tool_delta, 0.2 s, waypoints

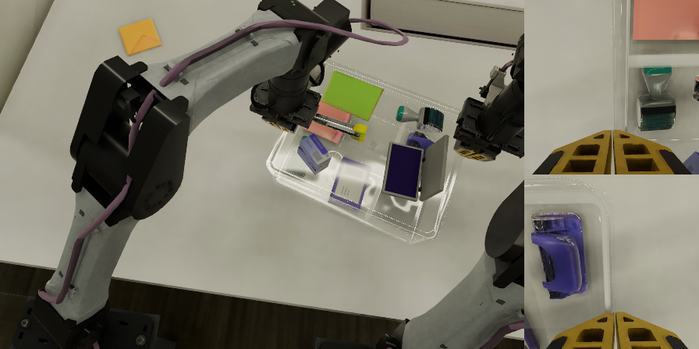R 379 607 325, 2 100 3, 91 0 -42, 0. L 68 617 375, 5 100 6, 91 -2 -42, 1. Camera 707, 5 91 41, 100 -5 0

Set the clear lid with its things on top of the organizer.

R499502519500496500499 L501506508502499501499
